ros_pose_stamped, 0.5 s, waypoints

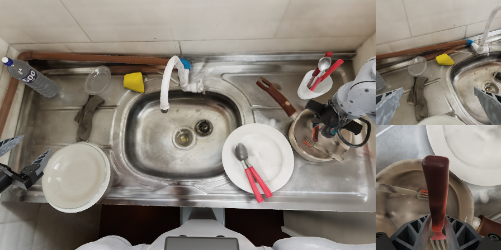R 330 -339 135, -10 5 -99, 54 84 -1, 13. L 253 403 285, 76 -29 -58, -37 -93 -1, 83. Camera 157 1 837, 26 5 -97, 0 -100 -6
right_pose: {position: {x: 0.3295, y: -0.3394, z: 0.1347}, orientation: {x: -0.282, y: -0.958, z: -0.009, w: 0.055}}
right_gripper: {position: 0.0134}
left_pose: {position: {x: 0.2528, y: 0.4029, z: 0.2849}, orientation: {x: 0.872, y: -0.169, z: 0.453, w: 0.081}}
left_gripper: {position: 0.0826}

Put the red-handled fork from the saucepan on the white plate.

right_pose: {position: {x: 0.3913, y: -0.3251, z: 0.1945}, orientation: {x: -0.187, y: -0.965, z: 0.101, w: -0.157}}
right_gripper: {position: 0.0000}
